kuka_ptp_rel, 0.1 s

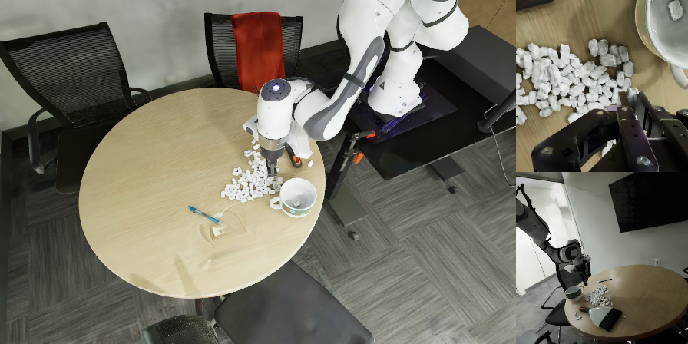R joints 24 31 -12 -112 10 142 28, 603 135 115, 0 1 -100, 39 92 1, 12. Camera 864 583 897, -24 -50 -83, -90 43 0

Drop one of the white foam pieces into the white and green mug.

PTP_REL {A1 1.26, A2 -0.54, A3 0.10, A4 -0.64, A5 -0.22, A6 0.14, A7 1.46}
GRIP(0.0)
